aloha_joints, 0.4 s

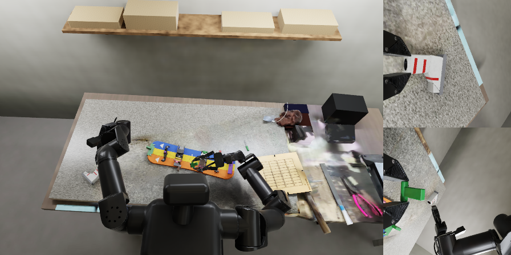R joints 156 -140 -140 -86 -26 -36 70, 349 -30 160, -18 97 -16, 87 24 44, 32. L joints -96 24 -159 -50 -123 -67 70, 367 525 69, -55 33 -77, 51 86 0, 26. Camera -151 -37 1344, 53 2 -85, 5 -100 0
[-1.682, 0.420, -2.778, -0.865, -2.141, -1.173, 1.219, 0.26, 2.730, -2.435, -2.451, -1.494, -0.446, -0.623, 1.220, 0.31]

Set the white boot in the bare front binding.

[-1.665, 0.443, -2.752, -0.884, -2.119, -1.182, 1.151, 0.45, 2.730, -2.435, -2.451, -1.494, -0.446, -0.623, 1.220, 0.00]
